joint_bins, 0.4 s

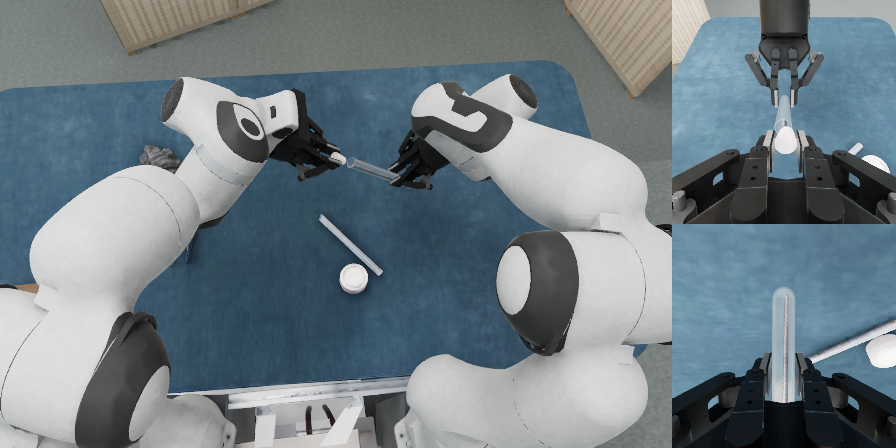R joints -44 15 42 -133 31 135 13, 497 -171 125, -6 53 -85, -99 -10 0, 21. L joints -12 -2 -8 -136 -65 135 68, 480 -32 242, 8 -70 -71, -99 -11 0, 19. Camera 15 -27 1162, 34 -1 -94, -1 -100 1

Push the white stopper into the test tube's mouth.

128 128 128 128 128 128 128 0 129 128 127 128 128 128 128 0
